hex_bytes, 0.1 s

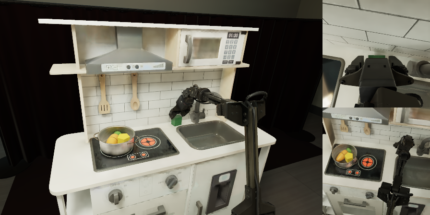R 83 354 768, -30 82 49, 85 0 53, 50. Camera 403, 2 39 92, 100 -4 0

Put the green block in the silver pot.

7F77FD81F800800800002
